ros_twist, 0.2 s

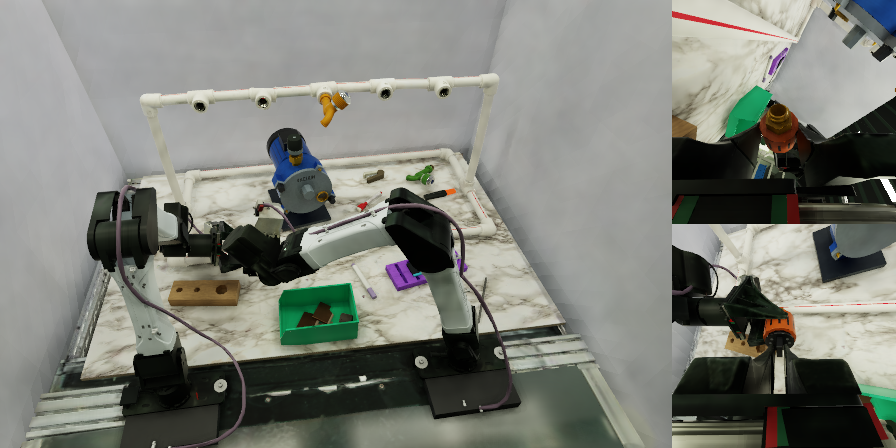R 252 130 139, 86 24 -45, 12 -95 -28, 9. L 301 147 112, 12 -95 -28, 49 -19 85, 52. Camera -425 22 886, 71 -9 -70, -12 -99 0

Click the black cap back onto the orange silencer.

right_twist: {linear: {x: 0.003, y: 0.000, z: -0.002}, angular: {x: 0.00, y: 0.00, z: 0.00}}
right_gripper: {position: 0.000}
left_twist: {linear: {x: -0.009, y: -0.008, z: 0.006}, angular: {x: -0.02, y: 0.02, z: -0.03}}
left_gripper: {position: 0.011}
